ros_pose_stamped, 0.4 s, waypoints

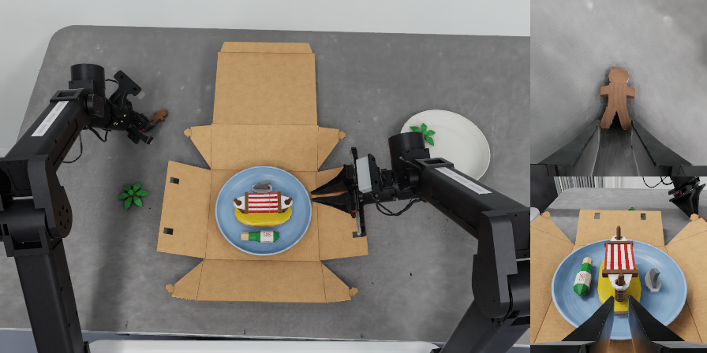R 334 -105 93, 0 94 -35, 100 0 1, 11. L 553 267 13, 41 -39 -82, -69 -72 0, 25. Camera -1 -2 848, 45 0 -89, 0 -100 0
right_pose: {position: {x: 0.3338, y: -0.1053, z: 0.0930}, orientation: {x: -0.580, y: -0.581, z: -0.406, w: 0.402}}
right_gripper: {position: 0.0109}
left_pose: {position: {x: 0.5533, y: 0.2674, z: 0.0131}, orientation: {x: 0.885, y: -0.357, z: 0.275, w: 0.112}}
left_gripper: {position: 0.0249}

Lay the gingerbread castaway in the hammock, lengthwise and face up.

right_pose: {position: {x: 0.3337, y: -0.1053, z: 0.0928}, orientation: {x: -0.580, y: -0.581, z: -0.406, w: 0.401}}
right_gripper: {position: 0.0444}
left_pose: {position: {x: 0.5179, y: 0.2192, z: 0.0857}, orientation: {x: 0.933, y: -0.225, z: 0.191, w: 0.205}}
left_gripper: {position: 0.0000}
